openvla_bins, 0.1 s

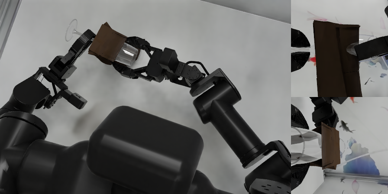R -81 -135 1138, -90 -34 27, 39 -91 16, 70. L -169 -188 1129, 66 -74 -13, 11 -8 99, 8. Camera 1301, 0 -18 -98

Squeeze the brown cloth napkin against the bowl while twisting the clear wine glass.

128 128 128 128 128 128 164 128 128 130 101 117 131 0
